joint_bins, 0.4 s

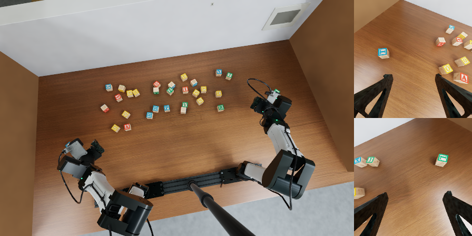R joints -32 82 38 2 -5 3, 331 -433 110, 68 -31 -67, -50 -86 -10, 84. L joints 53 74 34 -6 25 14, 254 468 108, 71 24 -66, 43 -90 13, 84. Camera 78 65 952, 28 -5 -96, -18 -98 0

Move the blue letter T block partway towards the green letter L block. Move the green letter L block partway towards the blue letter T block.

123 175 178 97 148 139 200 131 174 167 110 105 129 198
